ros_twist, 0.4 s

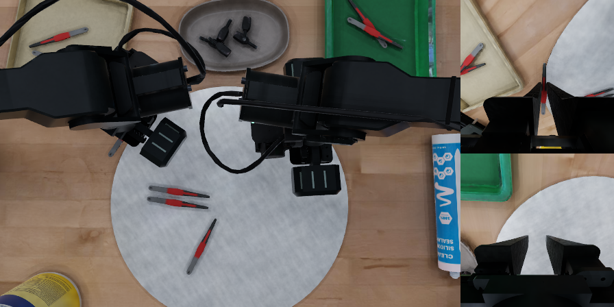R 35 -117 66, -12 5 -99, -99 -5 11, 26. L 60 146 55, -3 3 -100, -57 -82 0, 9. Camera -2 -15 704, 2 1 -100, -1 -100 -1

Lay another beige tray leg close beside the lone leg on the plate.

right_twist: {linear: {x: 0.209, y: -0.188, z: 0.009}, angular: {x: -0.19, y: -0.18, z: -1.25}}
right_gripper: {position: 0.027}
left_twist: {linear: {x: -0.242, y: -0.156, z: -0.006}, angular: {x: -0.04, y: -0.04, z: 0.16}}
left_gripper: {position: 0.000}
